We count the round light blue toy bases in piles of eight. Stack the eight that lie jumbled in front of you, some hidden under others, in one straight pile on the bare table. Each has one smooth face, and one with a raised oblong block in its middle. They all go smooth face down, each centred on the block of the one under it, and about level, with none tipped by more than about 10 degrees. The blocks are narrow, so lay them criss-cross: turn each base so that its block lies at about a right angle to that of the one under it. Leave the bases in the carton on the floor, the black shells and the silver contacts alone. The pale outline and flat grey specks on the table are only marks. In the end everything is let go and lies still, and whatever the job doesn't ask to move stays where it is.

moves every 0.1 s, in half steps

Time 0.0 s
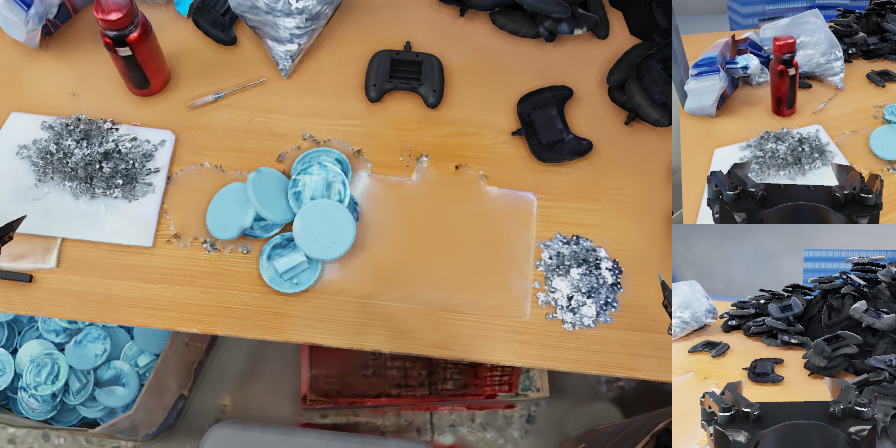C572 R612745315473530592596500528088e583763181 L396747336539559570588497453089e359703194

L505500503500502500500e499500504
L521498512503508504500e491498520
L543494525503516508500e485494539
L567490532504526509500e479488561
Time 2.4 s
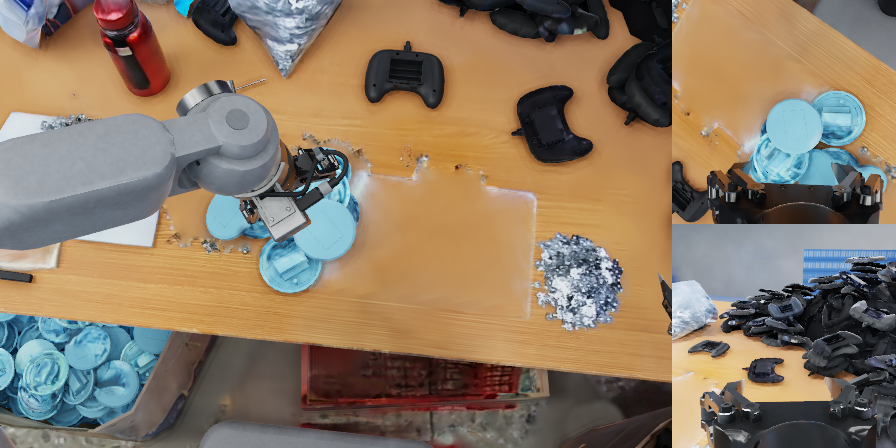C572 R612745315473530592596500528088e583763181 L490757339520597517417526450089e399654292

L500502502503504506500e511494504
hold
hold
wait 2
L504524501502500498500
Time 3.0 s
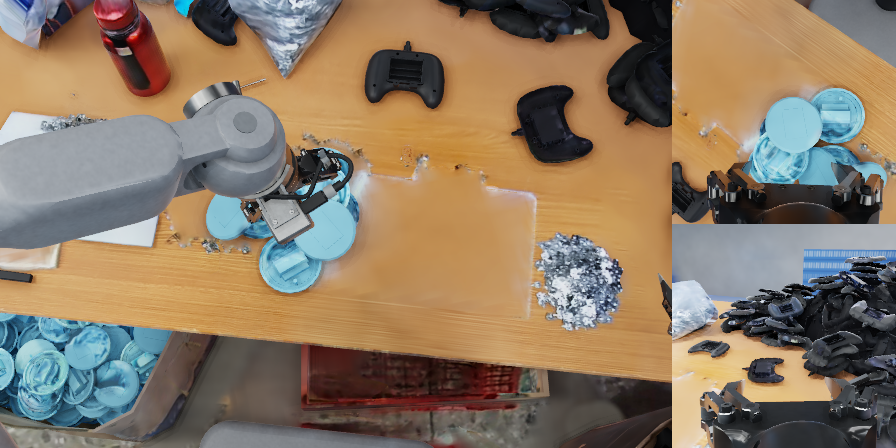C572 R612745315473530592596500528088e583763181 L491757340518596519416525452089e400654293

L508548501506502497500
L505566495504504497500
Re511482482 L507564493504504497500
Re514478477 L507562495506502497500
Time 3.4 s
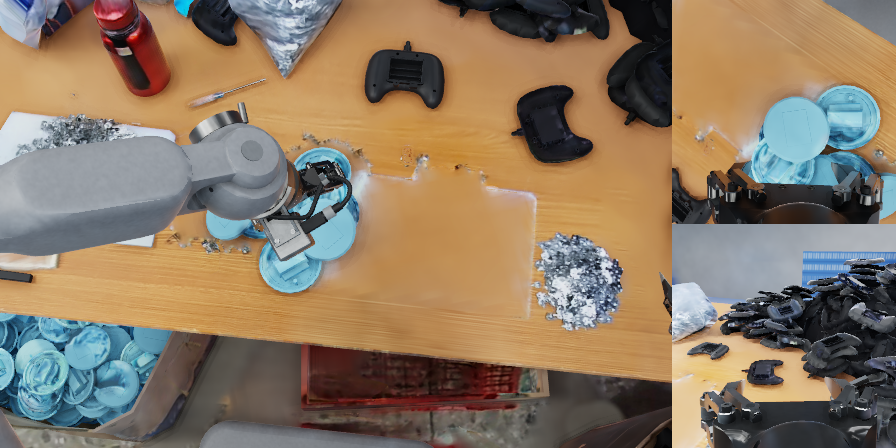C572 R613745315474529592596500528088e584761180 L493768341521595524416530455089e401658295

R498504498 L509560494504502497500
R498500500 L507550493502502498500
L507538493
Re516474475 L507530493
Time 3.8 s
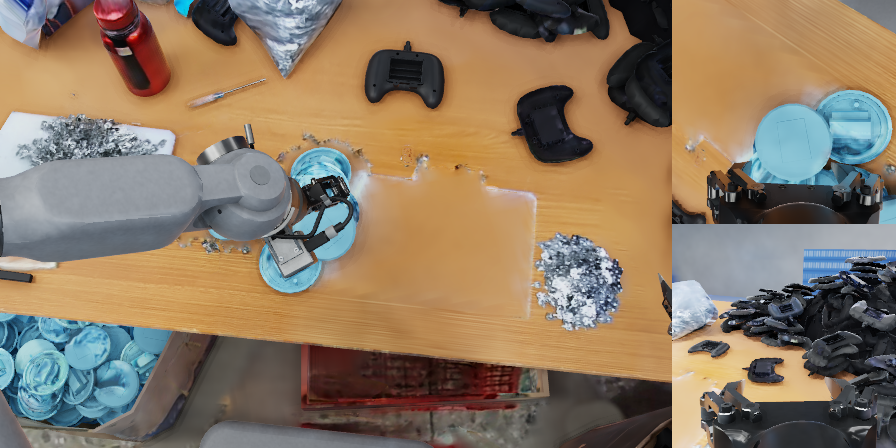C572 R612745315473529592596500528088e585760179 L495777340523594525416532457089e402662298

Re519470472 L509524492
R500504498 L504514497
L500506500
L500502500500500500494
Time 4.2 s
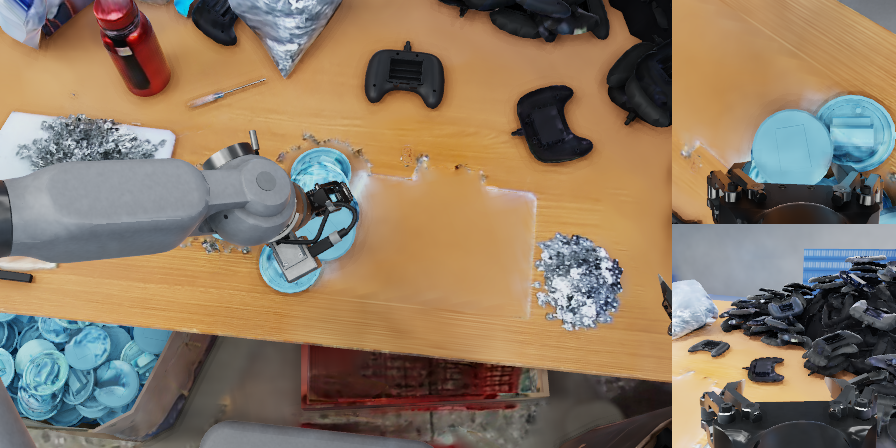C572 R612745315473530592596500528088e586758176 L495779340523594525415532457088e404663299

L500502500500500500494
L500502500500500500488
L500502500500500500488
L500502500500500500488
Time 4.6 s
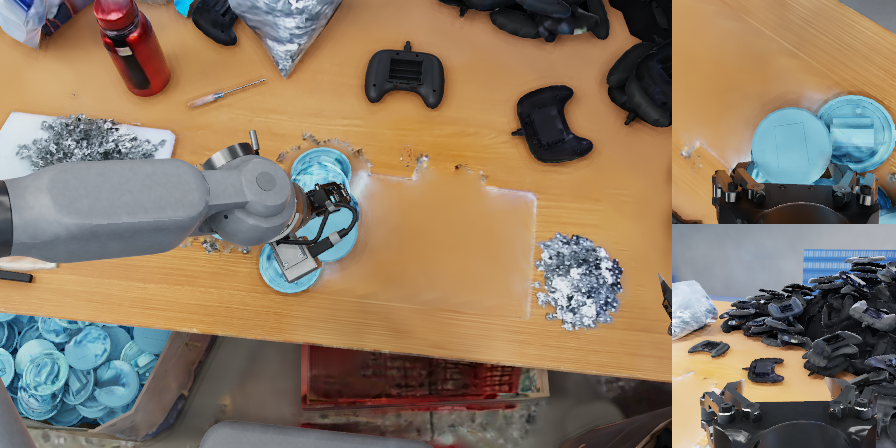C572 R612745315473530592596500528088e587757176 L495779339523594525415532457082e404663299

L500502500500500500494
L500500500500500500494
L499480496500500500494
L501458492500500500504
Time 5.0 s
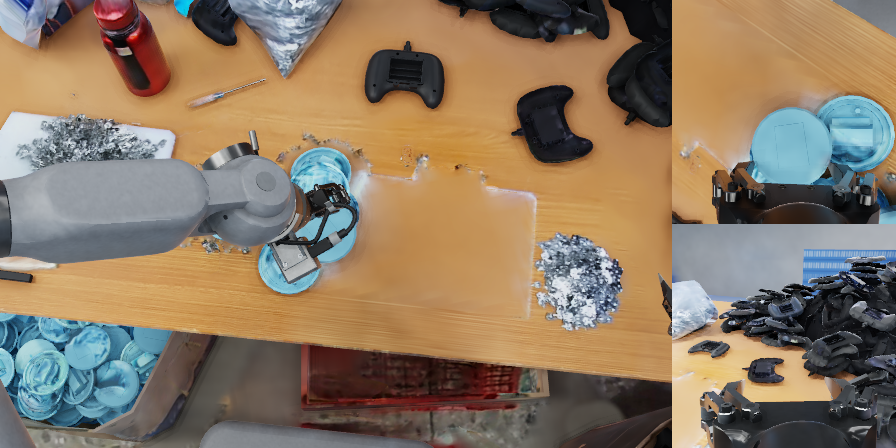C572 R612745315473530592596500528088e587757175 L495778339522594524415531457082e403662298

L507440493503504495500
Re513478481 L511436496506506491500
Re516472479 L511440496509508484500
R500506498 L514442497511512482500
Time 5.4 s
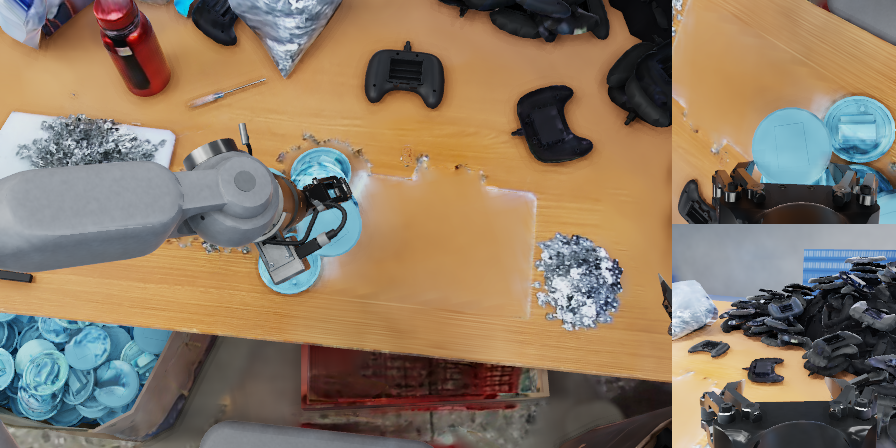C572 R612745315473530592596500528088e589754173 L497766338531591527416540463082e396660293

L509450496512516477500
L512454500515518473500
Re516470479 L506462497515516473500
Re520466476 L508466497515518473500
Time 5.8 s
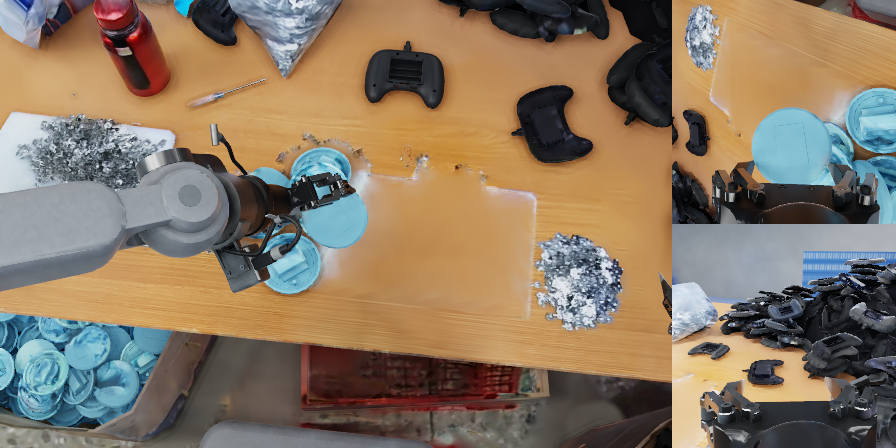C572 R612745315473529592596500528088e590752172 L500757338552579532422559480082e383663285

R500504500 L508468497515518473500
L506468497513518473500
L506468497513518473500
Re517470481 L506468501515516471500
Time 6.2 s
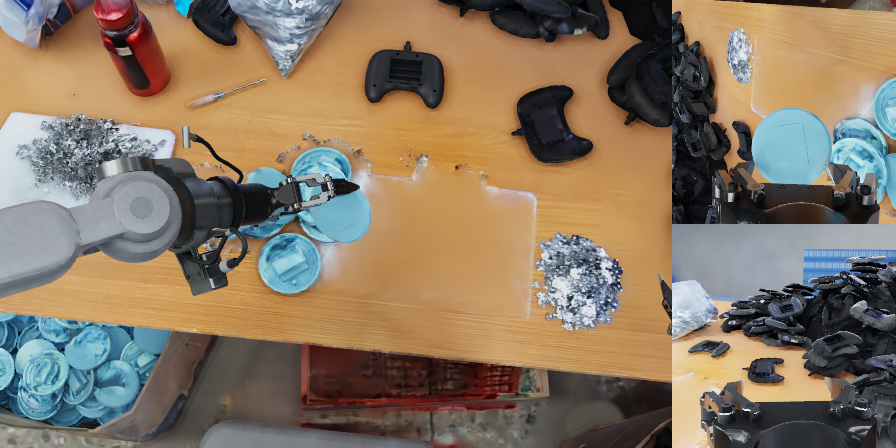C572 R612745315473529592596500528088e591750170 L502750338571563531434575499082e373670277

Re518466478 L506470499515518471500
R500504498 L504470499513518473500
L503470504513516473500
L505468505515516473500
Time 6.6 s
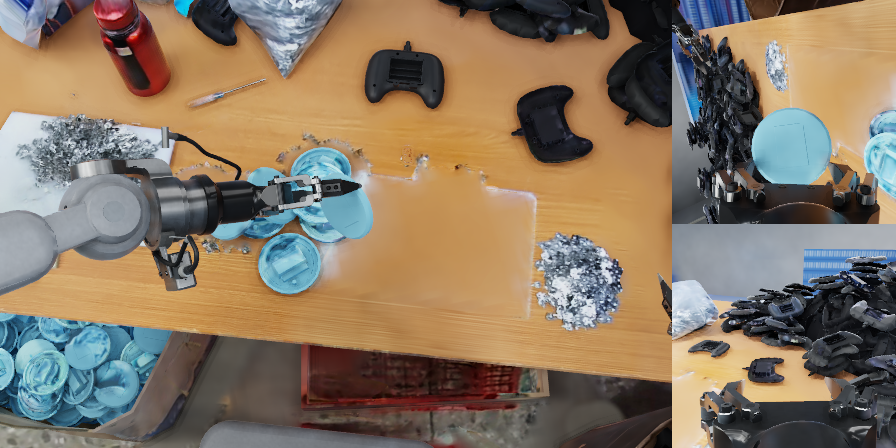C572 R612745315473530592596500528088e592747168 L505743338587543526452586517082e369677273

Re514472485 L505468505515516473500
Re516470485 L505468505515518473500
L499482506507510484500
L499486508506506487500
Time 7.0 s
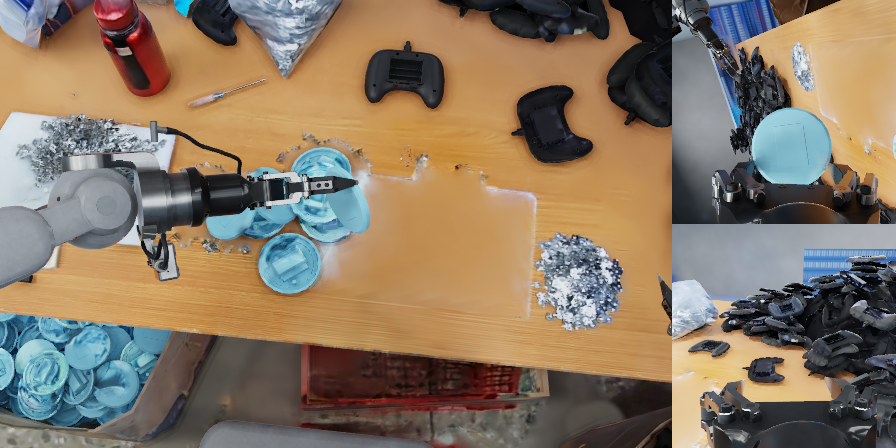C572 R612745315473530592596500528088e594744167 L506738338595526519469591529082e368681274

L506474501511512482500
Re512476490 L505480503509510484500
Re514474487 L501488506504504491500
L503488506505504493500
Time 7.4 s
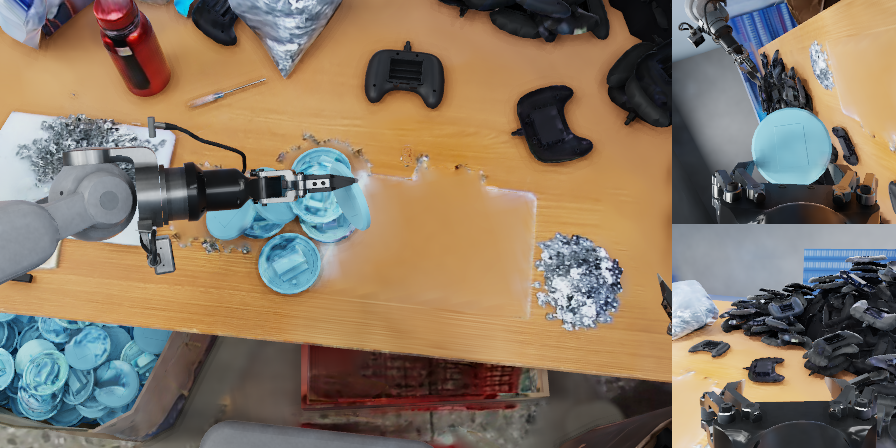C572 R612745315473530592596500528088e595742166 L507735338598516514480592535082e369683276

L505484503508508488500
L505482503508508488500
L501486504506506489500
Re511478492 L503484504506506489500
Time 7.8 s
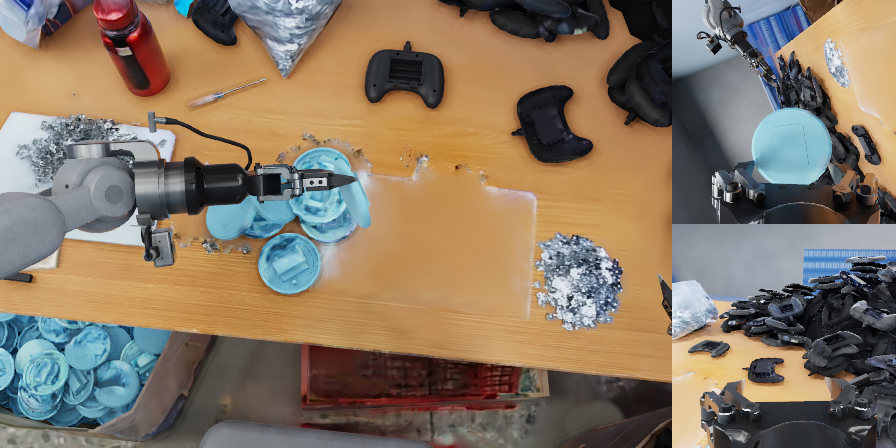C572 R612745315473530592596500528088e595741165 L508732338599508509489591540082e371685278

Re509480492 L501492504503504495500
L501494504
L500494502
L502494502
L502494502
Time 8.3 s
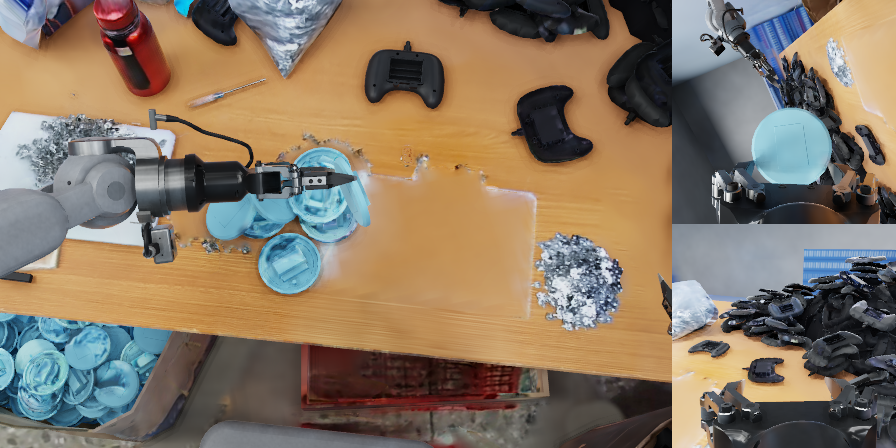C572 R612745315473530592596500528088e596739165 L508732338600506508491591541082e371685279

L500494502
hold
hold
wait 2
R496500501500498500500e504496501
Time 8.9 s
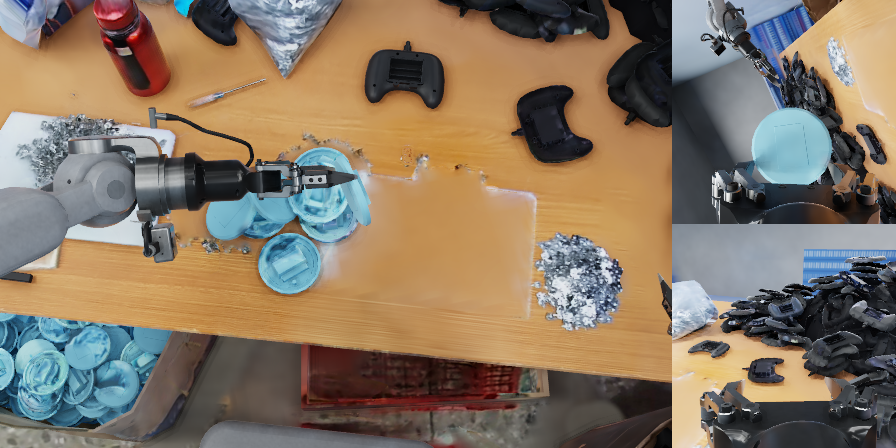C572 R612745315473530592596500528088e596739164 L508731338600506508492591542082e371685279

R482498503497492505500e517482503
R462496505494484509500e534464508
R445496508490478512500e549446513
R426498508487472517500e559430524
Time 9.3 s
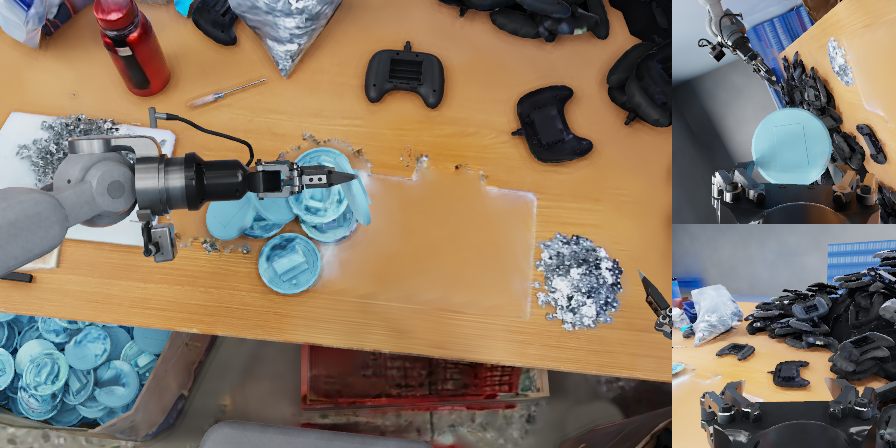C572 R605743317462530587592507538088e603732166 L508731338600506508492591541082e371685279

R412498506484466521500e567418534
R401496504480464526500e570410550
R391496504477462529500e569406567
R385496503474462533500e567406585
